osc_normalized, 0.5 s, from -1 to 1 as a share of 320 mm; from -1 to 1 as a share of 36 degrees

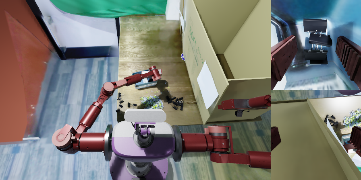R 186 -472 443, 31 5 -95, -2 100 5, 92. L 649 -102 56, 38 -6 -92, 9 -99 10, 48. Camera -181 38 1262, 50 0 -87, 0 -100 0

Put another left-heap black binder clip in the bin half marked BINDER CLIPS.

[0.000, 0.000, 0.000, 0.000, 0.000, 0.000, -1.00, -0.025, 0.021, 0.231, -0.004, 0.013, 0.105, -0.25]
